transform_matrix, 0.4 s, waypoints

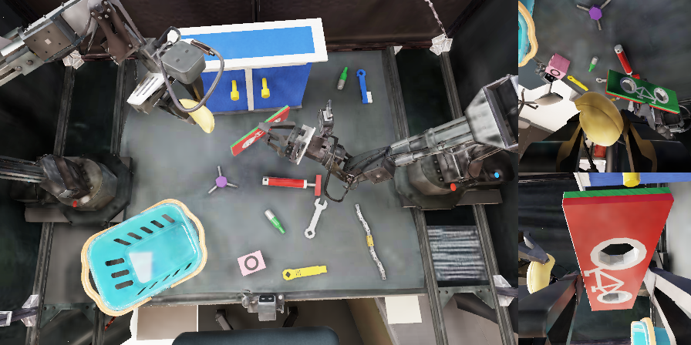R 76 -4 199, 49 87 2, 0 2 -100, 50. L 75 126 306, -39 -44 -81, 83 -54 -11, 30. Camera -182 14 814, 25 -1 -97, -5 -100 -1
right matrix: 0.872 -0.002 0.489 0.076 -0.489 0.020 0.872 -0.004 -0.011 -1.000 0.016 0.199; gripper: 0.050
left matrix: 0.393 0.835 -0.385 0.075 0.719 -0.540 -0.437 0.126 -0.573 -0.105 -0.812 0.306; gripper: 0.030

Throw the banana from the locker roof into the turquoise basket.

right matrix: 0.937 -0.001 0.349 0.067 -0.349 0.000 0.937 -0.013 -0.001 -1.000 0.000 0.200; gripper: 0.038
left matrix: 0.458 0.766 -0.452 0.029 0.709 -0.621 -0.334 0.156 -0.536 -0.167 -0.827 0.285; gripper: 0.020
